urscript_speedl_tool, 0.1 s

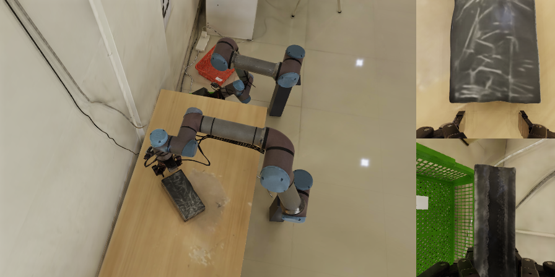R -12 2129 1381, -80 60 -7, -60 -80 -4, 49. L -172 1588 635, 6 99 -9, -85 0 -52, 70. Camera 2343, 1 89 46, 100 -1 0

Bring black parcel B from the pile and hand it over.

speedl(in_tool([-0.002, -0.148, 0.105, 0.00, 0.00, 0.00]), a=5) # right
rq_move(231) # right
speedl(in_tool([0.160, 0.025, 0.013, 0.01, -0.01, -0.23]), a=5) # left
rq_move(52) # left
